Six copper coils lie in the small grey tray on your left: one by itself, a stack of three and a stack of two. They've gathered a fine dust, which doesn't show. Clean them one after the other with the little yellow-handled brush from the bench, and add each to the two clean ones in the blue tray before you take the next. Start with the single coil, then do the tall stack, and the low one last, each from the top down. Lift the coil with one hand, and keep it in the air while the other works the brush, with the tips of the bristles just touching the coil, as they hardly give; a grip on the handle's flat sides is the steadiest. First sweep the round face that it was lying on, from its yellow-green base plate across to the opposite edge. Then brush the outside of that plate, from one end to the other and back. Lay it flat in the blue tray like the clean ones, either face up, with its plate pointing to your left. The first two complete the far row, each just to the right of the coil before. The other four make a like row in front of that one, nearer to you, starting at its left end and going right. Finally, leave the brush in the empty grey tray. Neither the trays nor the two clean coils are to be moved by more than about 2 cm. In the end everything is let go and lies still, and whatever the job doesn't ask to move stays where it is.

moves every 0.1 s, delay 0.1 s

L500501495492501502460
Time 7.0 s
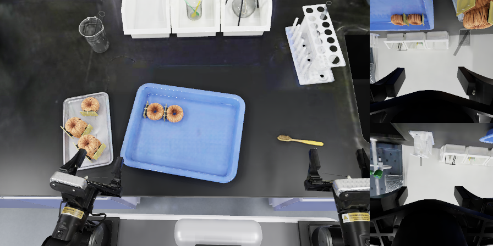C568 R574666296500512599401511499087 L437671300522520596403499522086

L500502491484501504460
L500500487479501505467
L500499485477502505487
L503503503478501504500
L505508522480499503500
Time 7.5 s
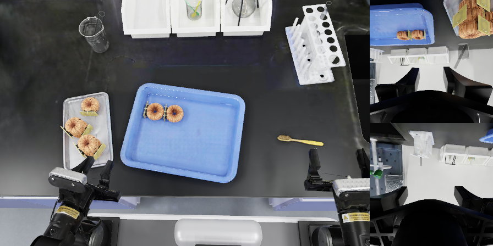C568 R574666296500512599401511499087 L436672297521542588403498524038

L507509536483499503500
L506501530492499501500
L519481529497507502500
L532465530498514503500
L538462530498517503500
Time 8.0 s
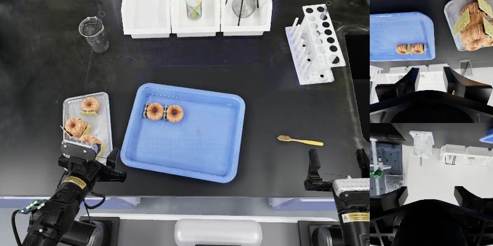C568 R574666296500512599401511499087 L440674307520561577404497527038

L539469527497516502500
L537478521496515502500
L526486512496510501500
L527487512497510501500
L531488513496511501500
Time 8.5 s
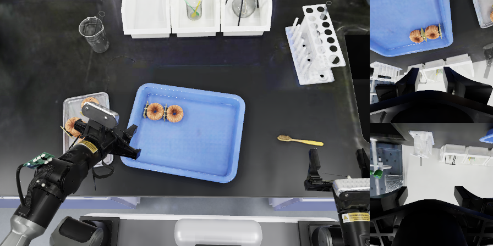C568 R574666296500512599401511499087 L453665318531565569411493546038

L537484517497514501500
L528487510498510500500
L530489509498510500500
L534489509497511500500
L540488512497514500500
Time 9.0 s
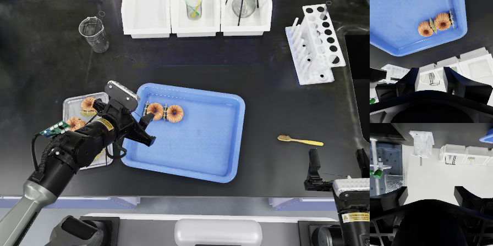C568 R574666296500512599401511499087 L464662325537569562419492557038

L530489507498510499500
L531490505499510499500
L536490505498511499500
L542489506498514499500
L531488502499510499500
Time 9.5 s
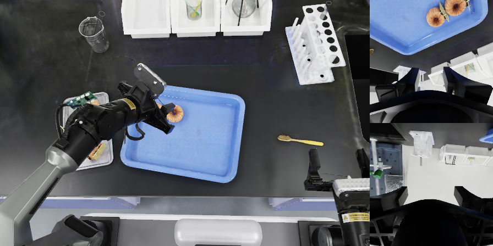C568 R574666296500512599401511499087 L479663332544572553430492570038

L532490499499510498500
L536490499498511498500
L542491501498514498500
L531488497499510498500
L532488495499510497500
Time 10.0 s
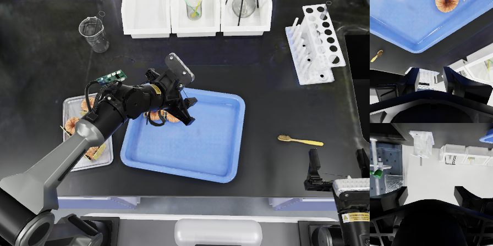C568 R574666296500512599401511499087 L493666337549575544441492581038

L536489494499511497500
L543490495499514497500
L531487492499511497500
L531486490499510496500
L535486489499511496500
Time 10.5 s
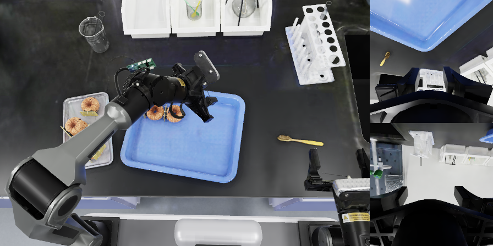C568 R574666296500512599401511499087 L507672340553577535453492588038

L542488488499513496500
L531484487499510495500
L530484485499511495500
L534484484499512495500
L541485483499514495500
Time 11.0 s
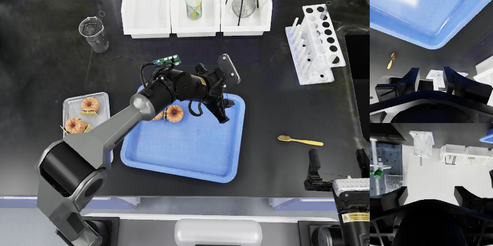C568 R574666296500512599401511499087 L520678340556578526465493593038

L530481483499510495500
L529480481499510494500
L532481480499511494500
L539482478499514494500
L529477479499511494500
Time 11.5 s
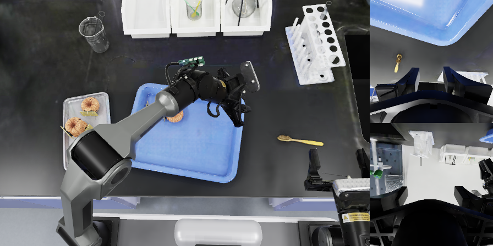C568 R574666296500512599401511499087 L533687339558579518478494597038

L528477477499511494500
L531477476499512493500
L537480474498513493500
L528474476498511493500
L527474474498511493500
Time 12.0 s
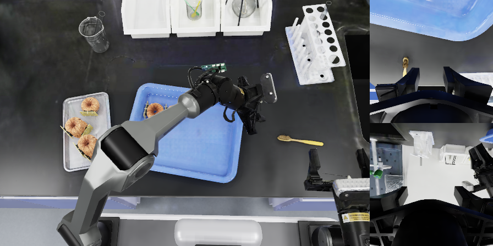C568 R574666296500512599401511499087 L544697335560580509492495600038

L530474473498512493500
L533475471498513492500
L527470472498511493500
L523467473498510492500
L520463475498509492500
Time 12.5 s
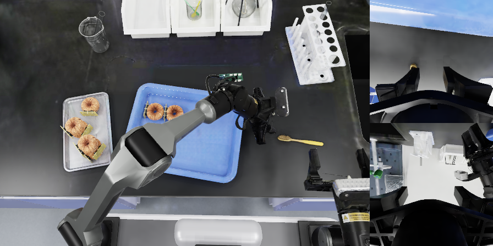C568 R574666296500512599401511499087 L554706329560580501504497600038

L519461477498508492500
L518459478498508492500
L516457478498507492500
L515455479498507492500
L514454480498506492500
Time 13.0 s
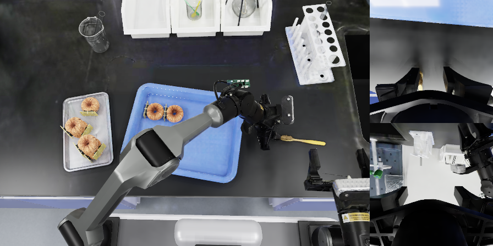C568 R574666296500512599401511499087 L558711326561580497510497599038

L514453481498506492500
L513454480497506493500
L513456480497506493500
L510456480497505493500
L508456481497505494500
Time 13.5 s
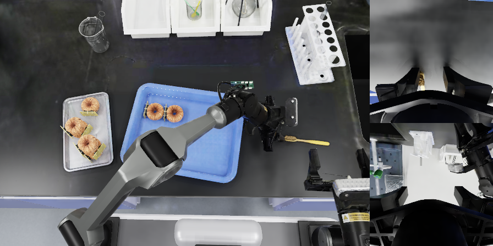C568 R574666296500512599401511499087 L561712325562578495512496599038

L507456482497505494500
L506456482497504494500
L506456482497504494500
L505456483497504494500
L505458485498503495500
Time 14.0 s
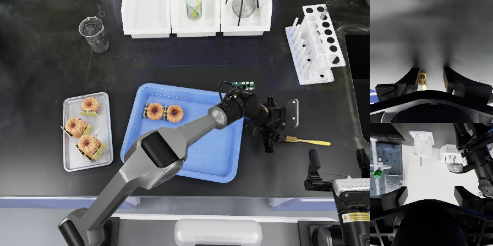C568 R574666296500512599401511499087 L562711323562578493514497599038

L504462491499502495500
L502470497500501496500
L501482500
L500492501
L500497502
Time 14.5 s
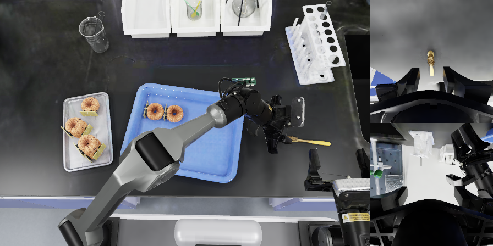C568 R574666296500512599401511499087 L563702320565575490517498599038

L500499502
L500499502
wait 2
L508506500500499499500
L515513499500497499500
L513512500
L513519499
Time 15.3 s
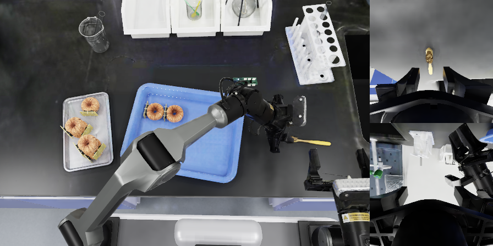C568 R574666296500512599401511499087 L565702320566575491516498599038

L511521500
L509517502
L506517503
L504515503
L503514503
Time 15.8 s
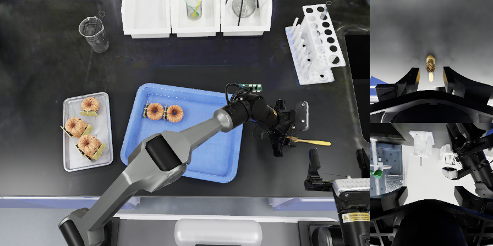C568 R574666296500512599401511499087 L568708319565575490515499599038

L503511502
L502512501
L501514501
L501517500
L501518500
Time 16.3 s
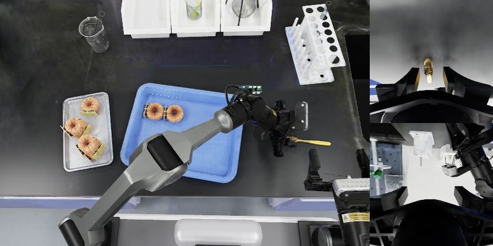C568 R574666296500512599401511499087 L568710320567574491514499599038

L500516500
L500513500
L500511499
L500511499
L499511499
L499511499
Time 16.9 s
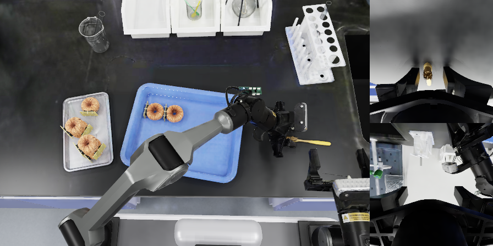C568 R574666296500512599401511499087 L569711320567574492514498599038

L499510499
L498509498
L498509498
L498508498
L497508498
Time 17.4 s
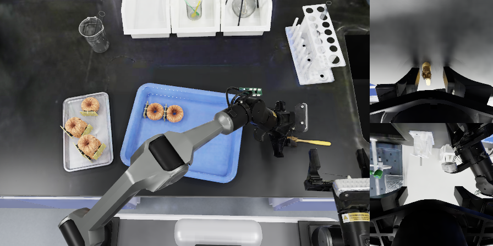C568 R574666296500512599401511499087 L569711320568573493514497599038

L497507498
L498507499
L498507499
L498506499
L498506499
L498505499
L498505499
L498505499
L498505499
L498505499
L498504499
L498504499
L499504499
L498505499
L498504499
L498504499
L498504499500500501461
L498505499500500501461
L498505497499500502478
L498502495499501502488
L498503495498501502488
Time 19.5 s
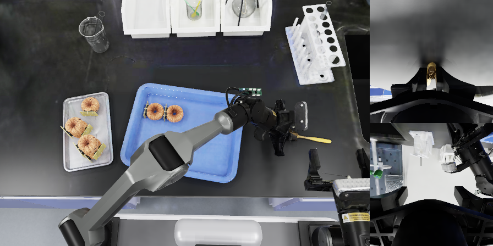C568 R574666296500512599401511499087 L570711322569573495512495599013

L498504494499502502488
L497488494
L497474494
L497473494499502502490
L494461495
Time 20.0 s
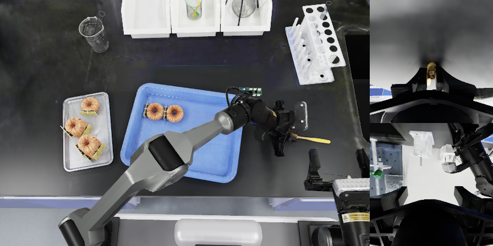C568 R574666296500512599401511499087 L569711321566574494511498599012

L493447498502502498490
L495447501503502497490
R499501498493499500460 L493438505504501495490
R497502497485499500460 L488432506504500494490
R497500497486499500465 L490438507504500493490
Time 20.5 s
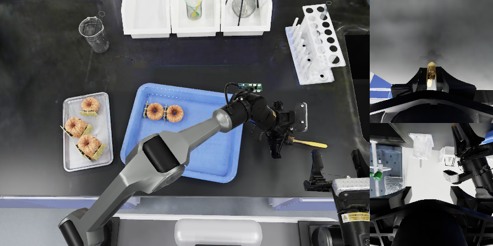C568 R574668296500517599401510498062 L564705317561578489515502599012

R497492494485499500484 L487449519512497493490
R496489492483498500495 L484461530519496494490
R498493508483499500500 L484466533522496494490
R501498525484501500500 L487465534522497493490
R504500538487502500500 L488464532522497493490
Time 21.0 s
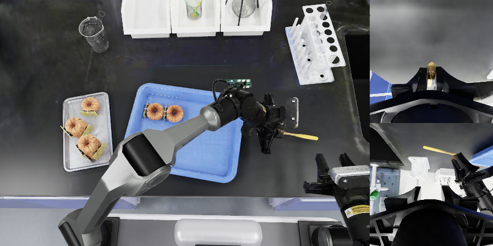C568 R573671295498544590401508494037 L556699321561580499513491599012

R504493533494502499500 L493463527518498493490
R495489525495495497500 L488463528521498494490
R487488519493489495500 L482462531525498494490
R480487516491484493500 L476460534529499495490
R476488514490482493500 L473459535531500495490
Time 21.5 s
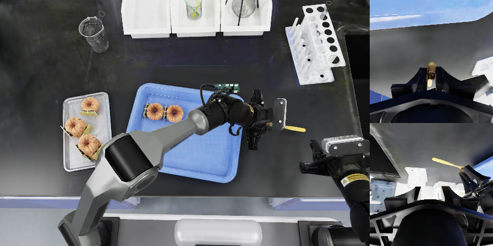C568 R571674305496559581401510487037 L548698327560579515514472595012

R474491512490481494500 L472458532532500496490
R472493511490480495500 L472458530532501496490
R469493510490479496500 L472457527532502497490
R468493510491478497500 L472456525532502497490
R466493509492477498500 L472456521532503497490
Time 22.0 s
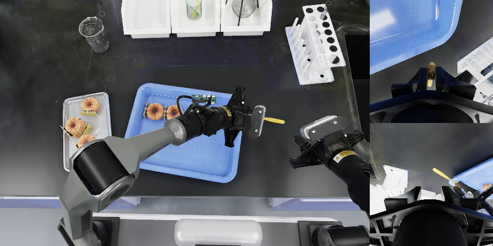C568 R561674309482572567409514460037 L534694332559573535519445581012

R465494508492476499500 L472456518533504497490
R463493506493476500500 L472456515533505498490
R462492505493475501500 L473456512533506497490
R460492503493475502500 L474456507532506497490
R459491502494474503500 L476456504531506496490
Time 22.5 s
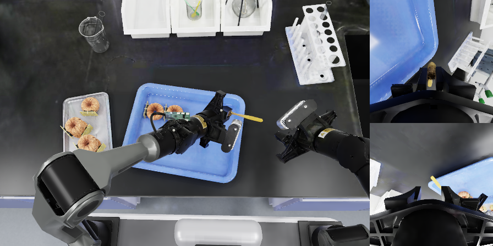C568 R549676314467580549427511433037 L518689331559562552529424558012

R458490500495474505500 L477456500532507497490
R457489499495474506500 L477456497532508497490
R456488497496473507500 L478457492532509497490
R456487496496473508500 L479458489532509496490
R466486492497480508500 L490462495525507495490
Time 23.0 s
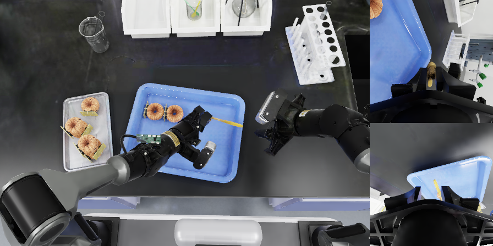C568 R536678317453583531451505413037 L504683325563548561537412530012

R469484491497482509500 L493464495522506495490
R470483489498483509500 L495465494521506494490
R470481489498483509500 L494467492521506494490
R472480488498485509500 L497469495519506494490
R473479487498486510500 L502470500515504494490
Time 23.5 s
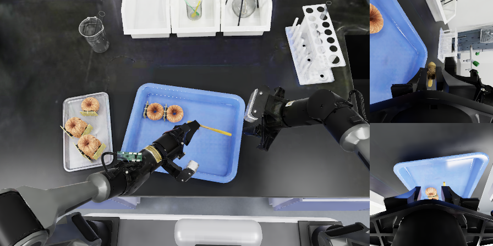C568 R528680320445581520468502405037 L497679318567537564540409510012

R474479486498486510500 L507472505512503493490
R476478486498487510500 L509474507510502493490
R477477486498488509500 L509475508509502493490
R478476485498488509500 L509476508509502494490
R478476485497488510500 L509476508509502494490
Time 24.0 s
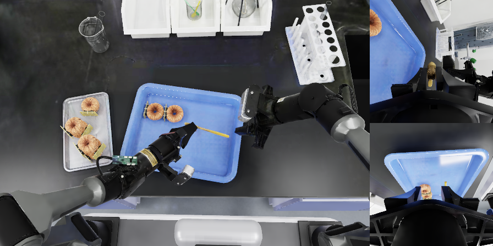C568 R523681320441580514478501402037 L496678317569534564541409505012

R478476484497488510500 L509478507507501494490
R481475484497490509500 L507482506506501495490
R483474483498492509500 L505488504504500496490
R485474483498493508500 L503494502
R486474483498493508500 L502499501
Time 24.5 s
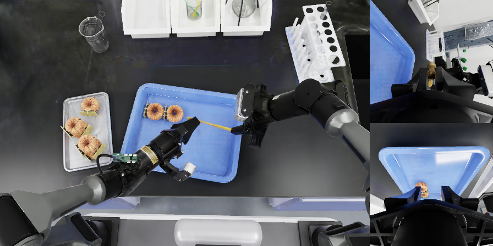C568 R521681321439579510483500401037 L498672318571526565536407498012

R487474483498493508500
R487474483498493508500
R489477484498494507500
R492483486498495505500
R496491488497496503500
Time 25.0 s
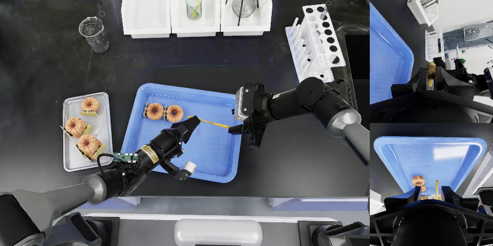C568 R518677319435576509486499401037 L498672319571525566535406498012

R498496492498497501500
R499499495
hold
hold
hold
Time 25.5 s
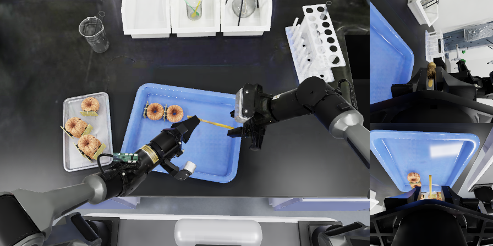C568 R517675316433574505490498401037 L498672319571525566535406498012

hold
R496505501
R493509501
R491511502
R493511504
R494512504
R495512503
R495512503
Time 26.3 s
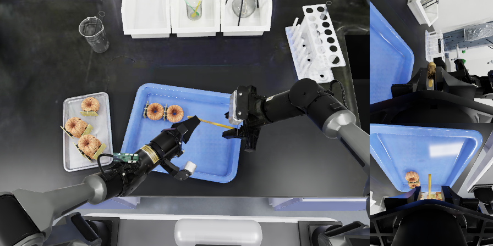C568 R514676316433574505491498400037 L498672319571525566535406498012

R495512503
R497511502
R499510501
R500509501
R500508501498502500463
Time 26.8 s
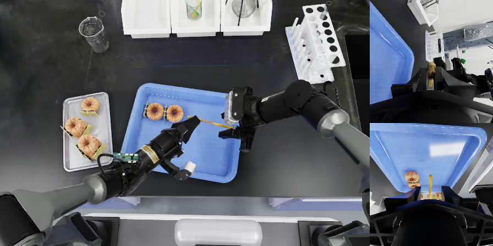C568 R512678317433574505491498400037 L498672319571525566535406498012

R501508501498502499463
R501507501499501499479
R502507500
R502507500
R501506500
R501506500
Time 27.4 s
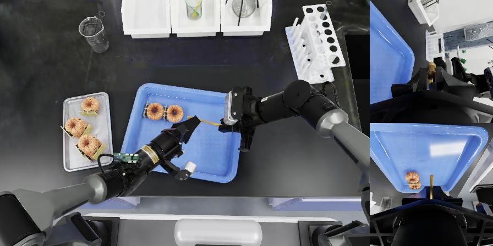C568 R512679317433574505490498401004 L498672319571526566535407498012

R501505500
R501504500
R501503500 L499498500
R502503500 L500498500
R501502500 L500498500
R501502500 L500498500
R501502500 L500497501
R501501500 L500498500
L500498500
L500498500
L500498501
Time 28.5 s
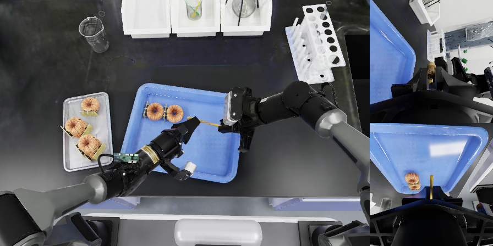C568 R511679317433574505490497401004 L498673319571527565536407499012

L500498500
L500498500500501500522
L500499500500501500522
L486495500500501500540
R499495500 L472495501500500501540
R498494500 L469503512493495501525
R498494500 L474516520485490501507
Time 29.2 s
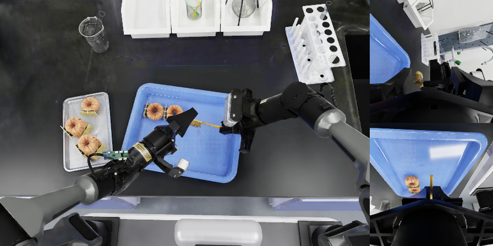C568 R512681317434575504490497401004 L494667320572521566532405496068

R499500506500507500498 L476524527480486500500
R499505511500513498498 L477523531479484499500
R499508516500518496498 L476524531478483499500
R500510518501519496498 L475526530478482499500
R501510519502519496498 L473526527478482498500
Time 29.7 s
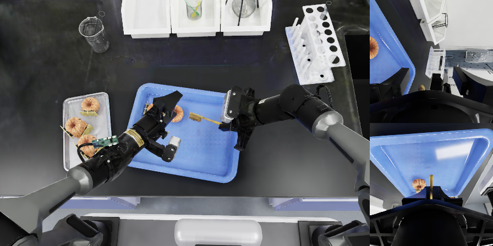C568 R512683320438577513476497403004 L485669331561531573525405519071

R502510519503519496498 L472526526478481497500
R502508521504520497498 L470525524478481496500
R502508522504520497498 L470525523478481496500
R502506522506519498498 L469525520478481495500
R502504523507519499498 L469524518479481495500
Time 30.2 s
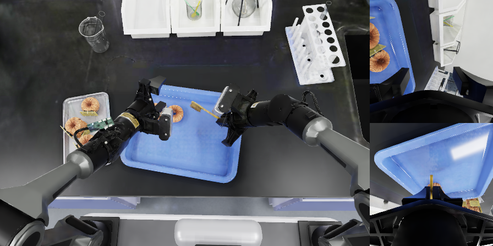C568 R512688326446579528452498412004 L475673343545544578509411545071

R502501523508519501498 L468524515480481495500
R501499524509519502498 L468523513480481496500
R500496525511519503498 L468523511480481495500
R499494525512518503498 L468523510480481494500
R498491525513517505498 L468523508480480493500
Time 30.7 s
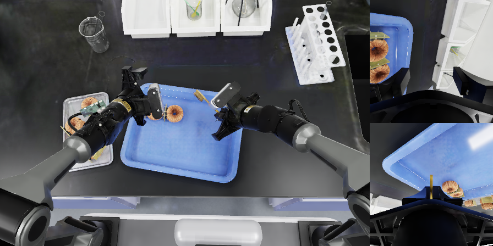C568 R511691332454577544430499428004 L464677352531555578487422561071

R497489525514516506497 L468523506480480493500
R495486524515515507497 L468522503480481493500
R494483523516515509497 L468522501480481493500
R491481522516514511497 L469521499480481493500
R489478521517512512497 L470521498481481493500
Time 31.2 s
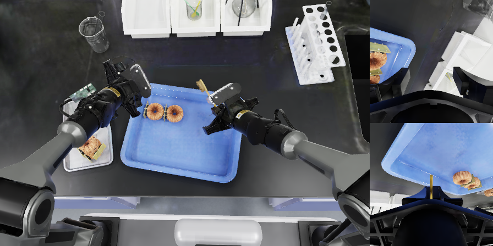C568 R509692336460569560416497446004 L452681358518566573460437567071

R486475519518510514497 L470521495481481492500
R484473517519509515497 L470520494481481493500
R482471514519507516497 L470520492481481493500
R480468512520506517497 L471519490481481492500
R478466509520504519497 L472519488481481493500
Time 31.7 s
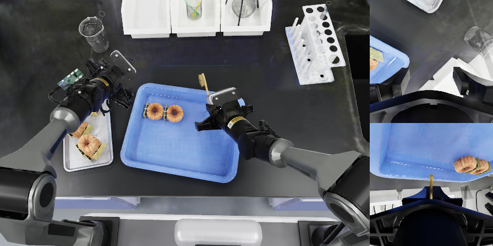C568 R505692339461557572409486462004 L440684361508575565435454561071

R476464507520502520497 L473519486480481492500
R474462504519500521497 L474518484480480492500
R473461501519499521497 L474518482480481492500
R472459497518497522497 L475517481481481491500
R471459494518496523497 L476516480481481491500
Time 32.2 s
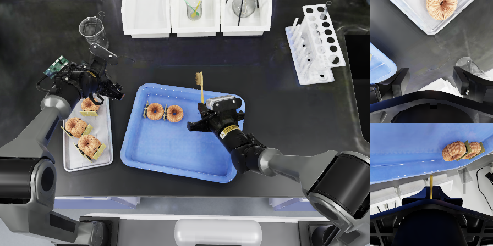C568 R499690338457542580411469468004 L428687362500584554416471546071

R471458491517495524497 L477515478481480491500
R470457489517494524497 L478515476480480491500
R461459493516494518498 L481514475481482491500
R452460497515494513497 L484513474481484492500
R451461501515495509497 L488512474483487493500
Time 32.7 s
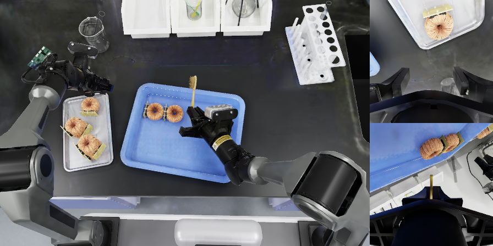C568 R491688334450529582419452467004 L418690361497590543404486523071

R465460502515496507497 L488511473482486492500
R479462502514497506497 L486510472481484491500
R487462503514497506497 L485523473483488493500
R488462503514497506497 L488533475486494495500
R488461502514496506497 L493534477488499497500
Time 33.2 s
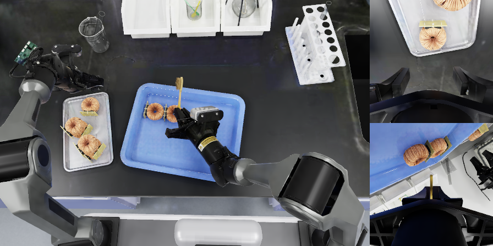C568 R483688334449528581420451466004 L410693359497594534400496503071

R488461502514496506497 L499534478489501498500
R490464502513497506497 L503531478490502498500
R493469502511498505498 L504528478490503498500
R496477502508499504498 L504524478490503498500
R499485501505500503498 L504521477490502498500
